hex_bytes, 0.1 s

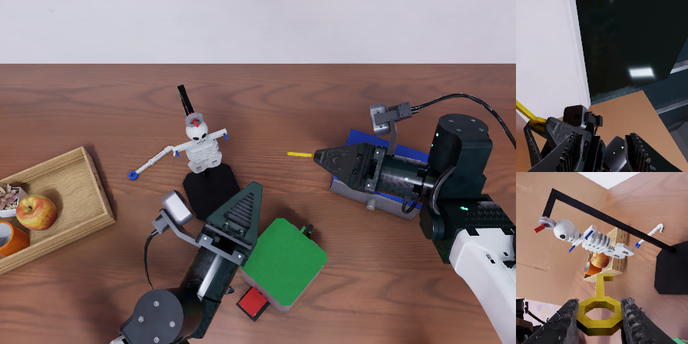R 94 544 292, -90 21 39, 35 86 36, 27. L -12 488 214, 46 -28 84, 2 -94 -33, 22. Camera 803, -1 90 44, 100 1 0

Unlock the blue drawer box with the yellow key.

7FE87B7F47A4771753FFF801806801800800800C6A
